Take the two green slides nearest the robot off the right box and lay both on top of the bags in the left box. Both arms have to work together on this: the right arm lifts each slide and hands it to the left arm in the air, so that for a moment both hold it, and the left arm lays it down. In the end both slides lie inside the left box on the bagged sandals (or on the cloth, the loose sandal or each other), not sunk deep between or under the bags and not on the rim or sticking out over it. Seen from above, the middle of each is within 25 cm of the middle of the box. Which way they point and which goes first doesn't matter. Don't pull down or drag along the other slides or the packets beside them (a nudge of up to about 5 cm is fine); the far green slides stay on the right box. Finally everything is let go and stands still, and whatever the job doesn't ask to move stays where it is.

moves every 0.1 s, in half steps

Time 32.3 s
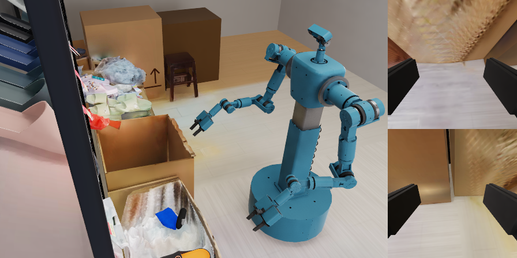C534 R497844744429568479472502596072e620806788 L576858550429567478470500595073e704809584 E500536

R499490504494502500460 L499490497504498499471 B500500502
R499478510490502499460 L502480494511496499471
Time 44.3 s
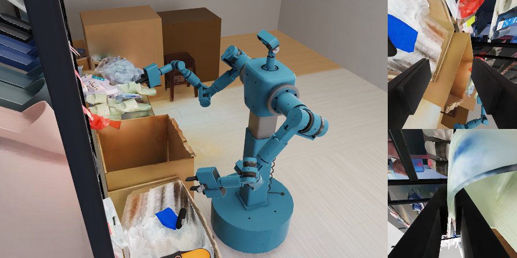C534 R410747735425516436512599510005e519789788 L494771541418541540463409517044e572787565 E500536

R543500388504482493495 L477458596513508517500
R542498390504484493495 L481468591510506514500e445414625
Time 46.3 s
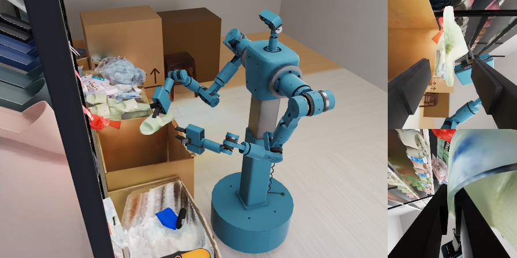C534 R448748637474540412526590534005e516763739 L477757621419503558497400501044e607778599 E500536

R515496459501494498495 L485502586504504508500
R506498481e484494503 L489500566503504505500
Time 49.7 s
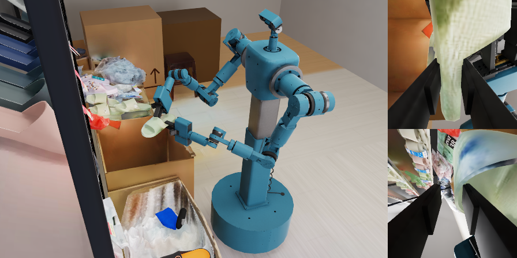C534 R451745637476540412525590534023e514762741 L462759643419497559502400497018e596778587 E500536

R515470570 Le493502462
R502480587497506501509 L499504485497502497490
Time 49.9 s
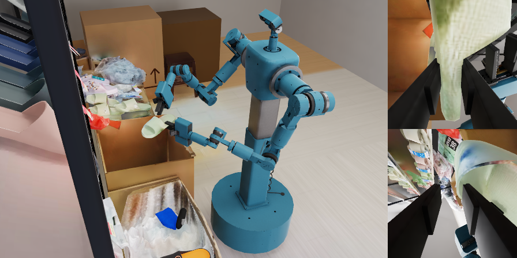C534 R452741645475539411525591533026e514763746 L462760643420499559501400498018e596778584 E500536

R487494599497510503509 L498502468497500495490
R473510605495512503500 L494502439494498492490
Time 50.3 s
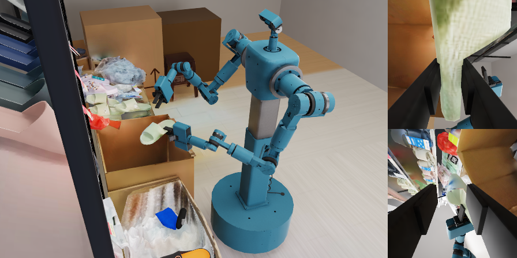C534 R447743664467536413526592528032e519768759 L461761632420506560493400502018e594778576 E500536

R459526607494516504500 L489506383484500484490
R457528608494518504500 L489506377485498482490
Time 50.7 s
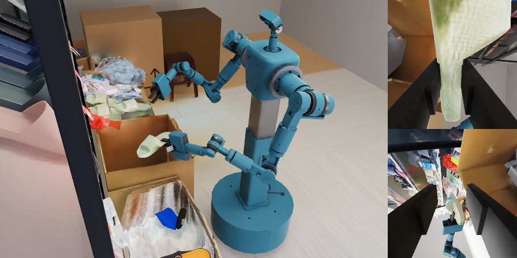C534 R436748690454528416524595519032e528772774 L460764604423525559479403514018e588772552 E500536

R459526607494516504500 L485506376485496482490
R459526607494516504500 L485508376485496482490
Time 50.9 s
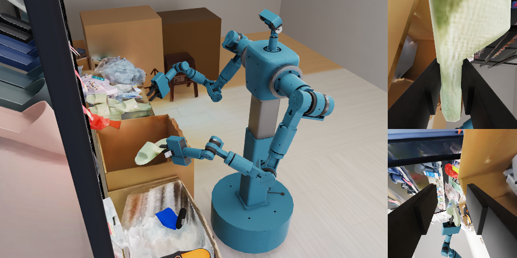C534 R432751702448525418523596515032e532773779 L459765591425533557473406520018e586767542 E500536

R457526608494516504500 L487510372485496481490
R459524607492516504500 L484520373483496480490
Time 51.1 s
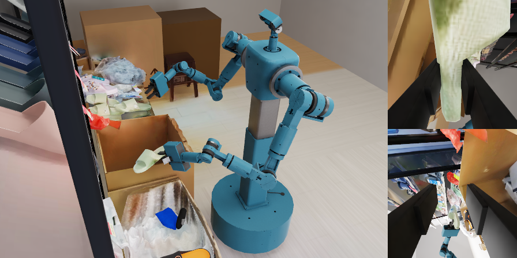C534 R427754713443522421522597511032e535773784 L458767579428542556466409525018e583762533 E500536

R459524609492516504500 L483532377481496479490
R463524595495514503500 L484552388480494477490
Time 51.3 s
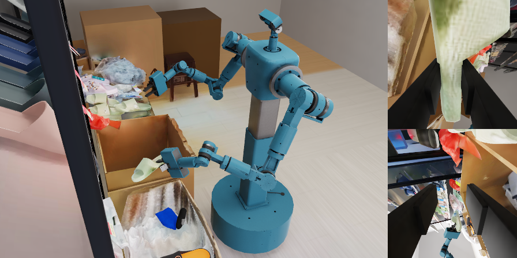C534 R423756725438519424521597507032e538774787 L457772568432551553459414531018e580755526 E500536

R467520584497512503500e509500511 L483570398481494475490
R477512558497508503500e505500504 L485588417481494475490
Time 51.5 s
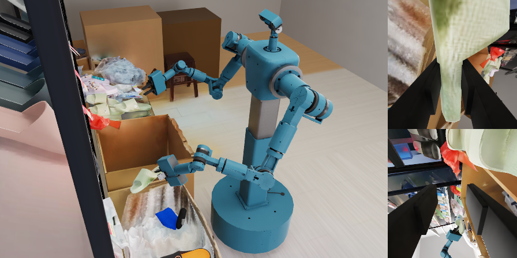C534 R419758733435517426520598505032e539774788 L456780559437561549451420536018e577751523 E500536

R486506536497506501500 L486600439480494477490
R494504517 L488598452481494479490
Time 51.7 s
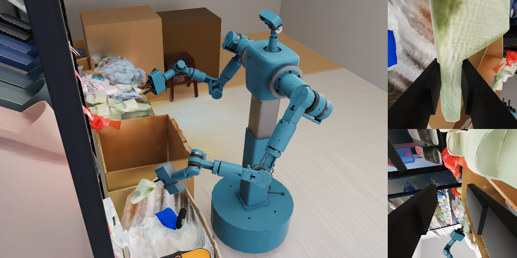C534 R418759735434516427520598504032e539774789 L456789556442567546446426540018e574749523 E500536

L489588456485492482490
L489562463487494487490
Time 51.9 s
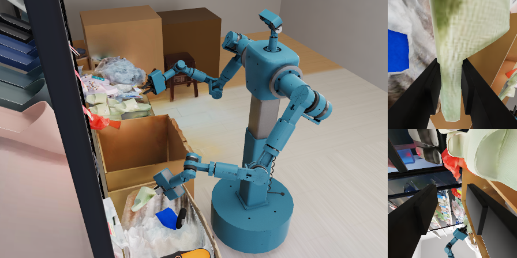C534 R418759736433516427520598504032e539774789 L455800553448574542441433544018e570747525 E500536

L491538468490494491490
L493518470493492496490e492494504
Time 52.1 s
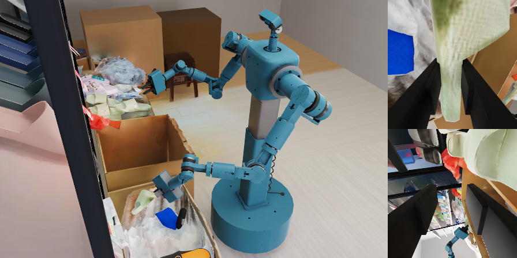C534 R418759736433516427520598504032e539774789 L455803553449576541439435545018e569746526 E500536

L493502475496494501490e500498500
L495500477496494501490
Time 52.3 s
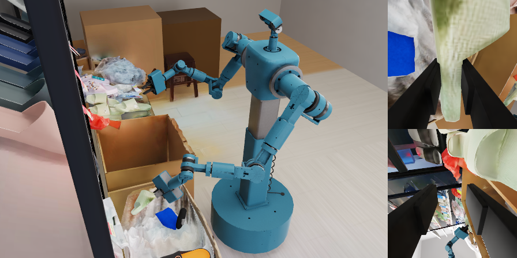C534 R418759736433516427520598504032e539774789 L455803552449576541440435546018e568746527 E500536

L494500473496492499490
L493500475496494499490
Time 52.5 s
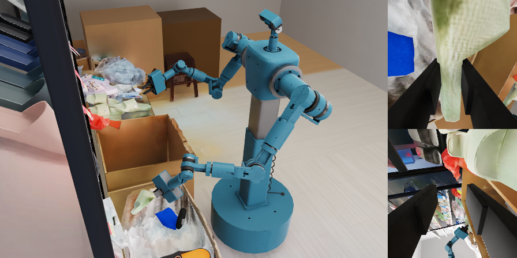C534 R418759736433516427520598504032e539774789 L455803552449576541439435546018e568746527 E500536

L493500475496494501490
L497500484
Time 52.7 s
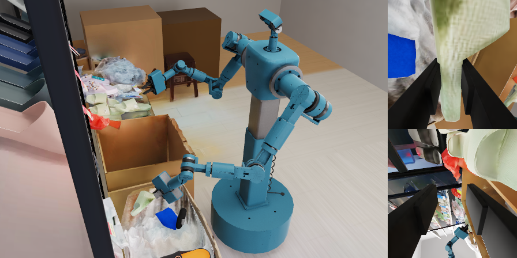C534 R418759736433516427520598504032e539774789 L454803551449576539439435545018e568746527 E500536

L499502491
L497500495
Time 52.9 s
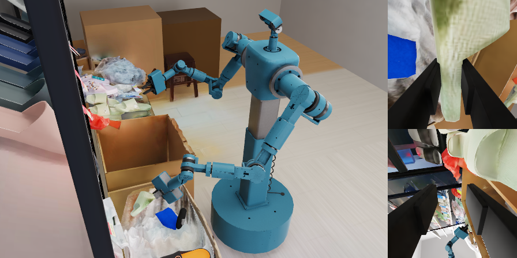C534 R418759736433516427520598504032e539774789 L454803550448576539438435545018e568746527 E500536

L499498496
hold
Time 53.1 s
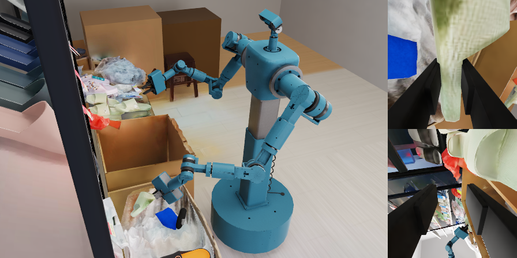C534 R418759736433516427520598504032e539774789 L454804550448576539438436545018e568746526 E500536

hold
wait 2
R490512497 L500512500
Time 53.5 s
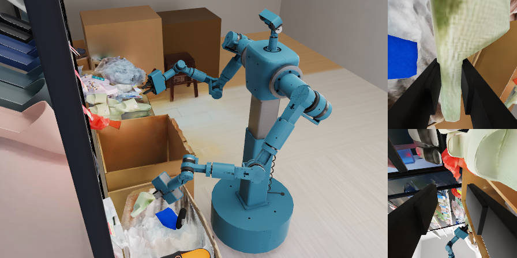C534 R418759736433516427520598504032e539774789 L454804550448576539438436545018e568746526 E500536

R481522494 L498526499
R465536491499500497500 L499550502
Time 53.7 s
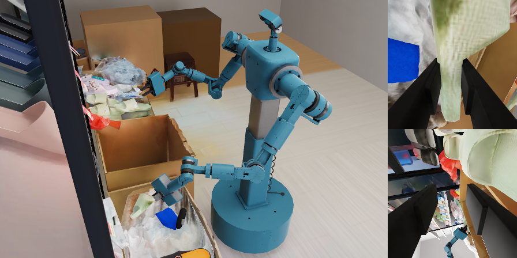C534 R415763736433517428521598504032e537773788 L453807549448577538439436546018e568746527 E500536

R452550487 L499568504
R452542485 L499560502
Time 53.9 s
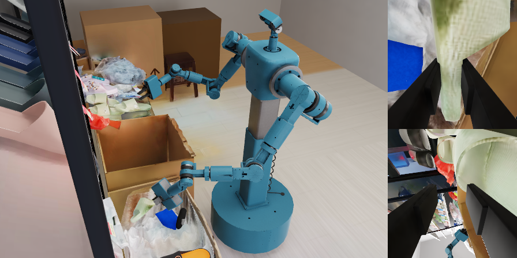C534 R410769735434518427521598504032e534773785 L453815549448577538439436546018e567747530 E500536

R459530485 L500548500
R462518481 L499538502
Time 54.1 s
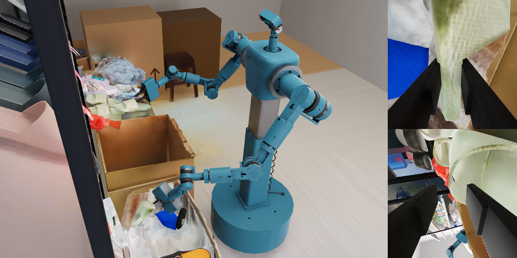C534 R406772733433518427521598504032e530772783 L454821549449577538438436546018e566747532 E500536

R464512480 L502534501
R468510483 L500528500
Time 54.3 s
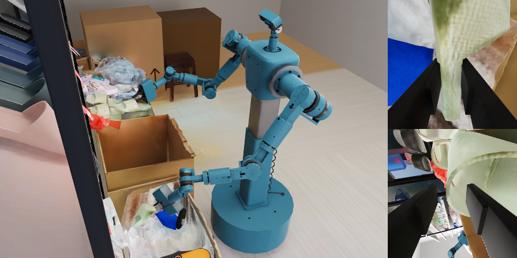C534 R402773731433517427521598504032e527771781 L454824549449577538438436546018e565747533 E500536

R471506484 L499524502
R486500491 L499512502
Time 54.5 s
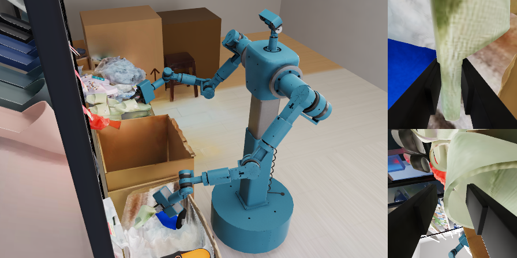C534 R399774730433517427521598504032e525770780 L454827549449577538438436546018e564747534 E500536

R497498497
hold
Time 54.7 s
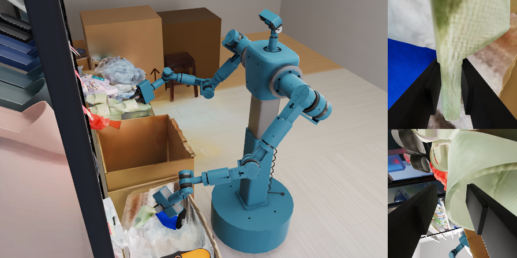C534 R399774730433517427521598504032e524770779 L454827549449577538438436546018e564747534 E500536

hold
hold
R500500500498500499467 L500498500500500500519
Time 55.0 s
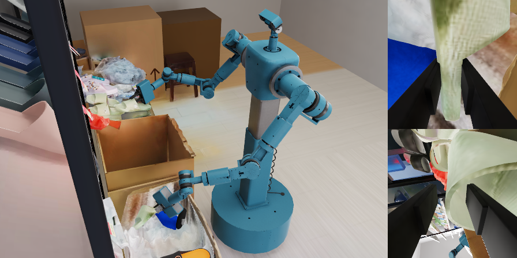C534 R399774730433517427521598504025e524770779 L454827549449577538438436546021e564747534 E500536

R500500500498500499467 L500498500500500500519
R500498500500500500481 L500500500500500500512
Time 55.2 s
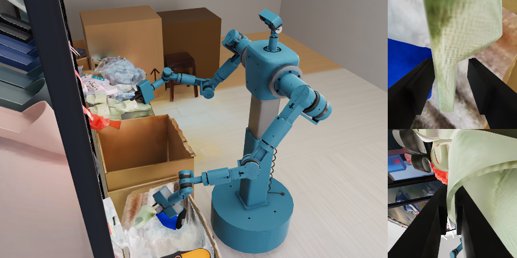C534 R399773730433516427521598503006e524770779 L454827549449577538438436546036e564747534 E500536

R500498500500500500494
R500500500500500500495
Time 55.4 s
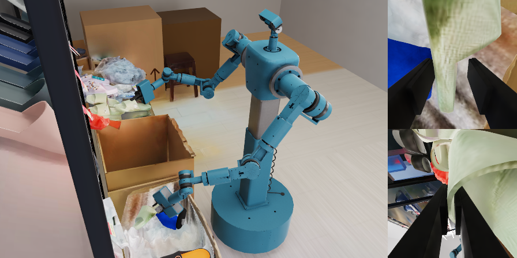C534 R399773730433517427521598503005e524770779 L454827550449577538438436546036e564747534 E500536

R500500500500500500495
R504484501 L508486494
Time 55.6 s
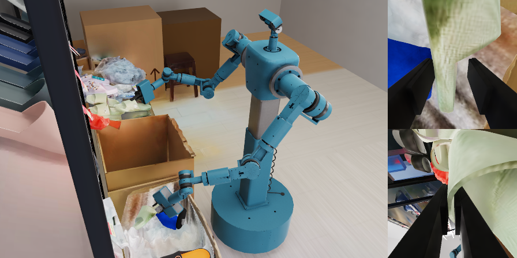C534 R399773730433517427521598503005e524770779 L454827550449577538438436546036e564747534 E500536

R507468504 L516474488
R513440504 L528466479
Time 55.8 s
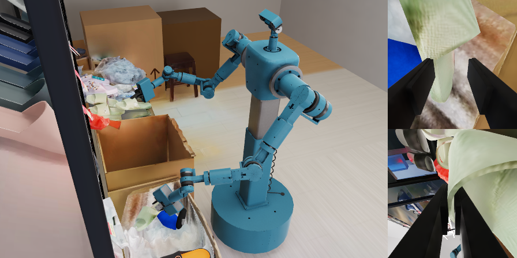C534 R400768729433516427521598502005e524769780 L455821548448576538439435545036e568748531 E500536

R517418506 L533456477
R524412497 L533452483501500503507
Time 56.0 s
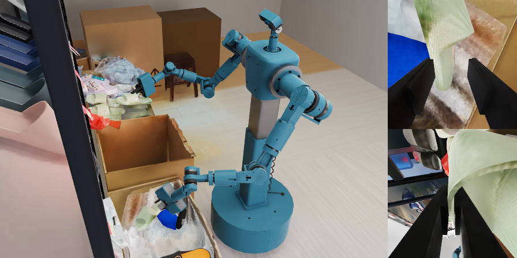C534 R402758730433516427521598502005e524769782 L458816546447576539439435545038e573750527 E500536

R528412486502496501496 L532448491503500505507
R539434450504492499496 L538430506509500511500
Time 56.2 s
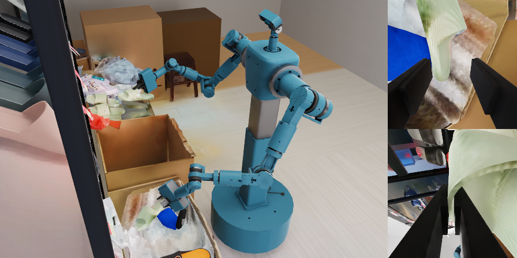C534 R406751727435518426522597504004e524768783 L462809547446574540441432544042e578752523 E500536

R548458421505490497496 L540414519513500517500
R552476401505486497496 L543406529514500521500
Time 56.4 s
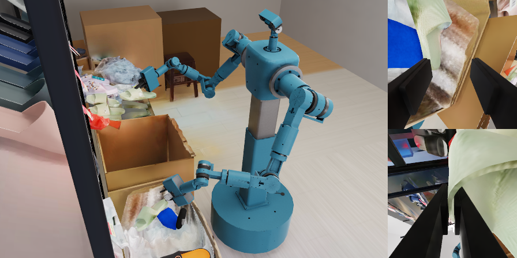C534 R412747718438520424523597507004e524768782 L466799549440567544446426540042e586756520 E500536

R551494392506484495496 L548404528514500521500e573536494
R550498388506484495496 L548404528514502521500
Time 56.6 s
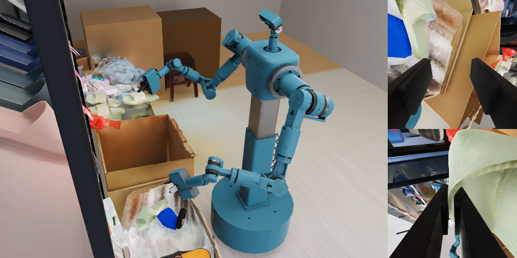C534 R417747706444523421524596511004e523769777 L471788553435559548453419536042e594759520 E500536

R550496388508484496496 L545404529516500522500
R552496389506484496496 L546406534517500520500
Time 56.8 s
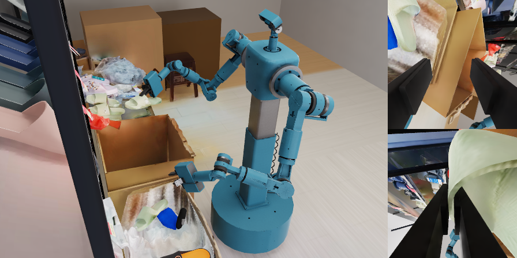C534 R423747694449526418525596515004e522769772 L476777556431551552460414531042e600762520 E500536

R552498389505486497496e493502435 L545406542517502520500
R552498389505486497496e494500433 L534416563516500522500
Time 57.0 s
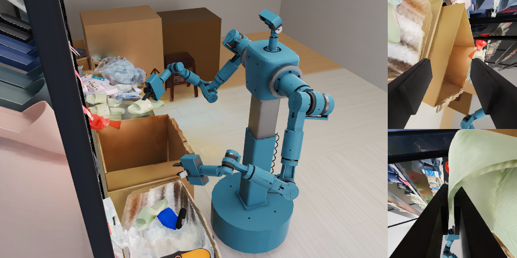C534 R428747682454529416526595519004e521769766 L481767561427541555467409525042e605765521 E500536

R553496387506484496496 L526432582516500522500
R552496389506484496496 L512456600515502519500
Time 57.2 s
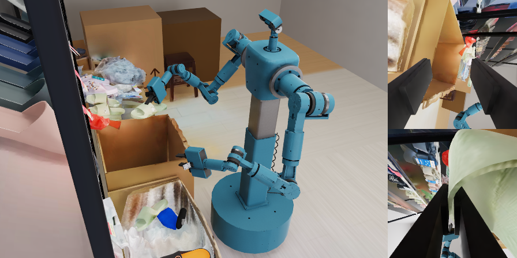C534 R434747670459532414526594522004e520768759 L483760570424532557475405519042e608769528 E500536

R552496389506484496496 L501474614513502517500
R553498389506484496496 L493486620512500514500
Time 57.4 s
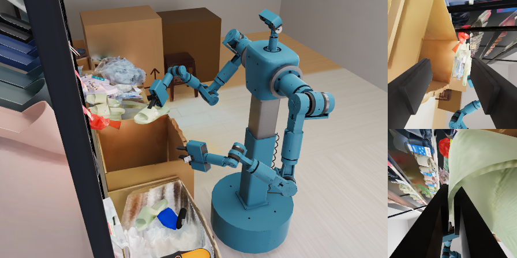C534 R440747658465534413526593526004e518767752 L482758582422525558481403515042e608775538 E500536

R553496389505484497496 L490496623511500512500e497542621
R549498398505486497496 L489500625511502512500
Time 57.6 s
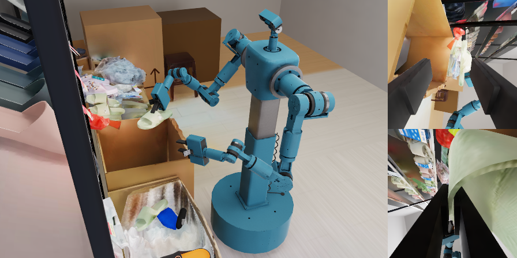C534 R445747646470536412526592529004e517765745 L481758596421518559486402512042e608779551 E500536

R544498409506488496496 L487498624511500512500
R531498436503492497496 L490500623511500512500
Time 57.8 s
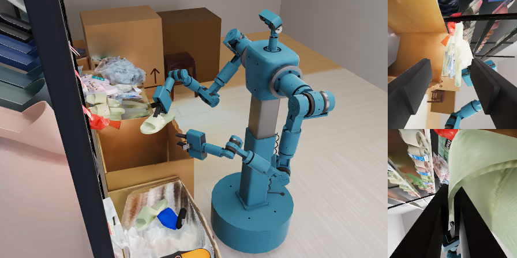C534 R449747637475539411526591532004e516764740 L480757609420512559491401508042e608781563 E500536

R519496460503494499496 L488498622511502512500
R508498482 L489500612510502509500
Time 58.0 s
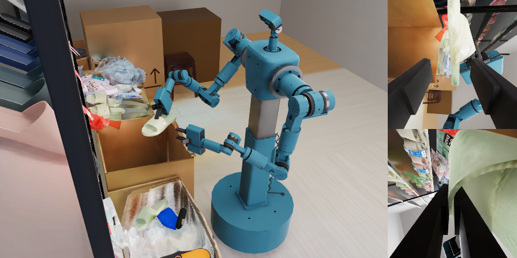C534 R451747634477540411526590534004e516763738 L478758621420506560495400504042e609782573 E500536

R502498494 L491498600510500509500e501500549
Re489496520 L494498570506500506500e500500515
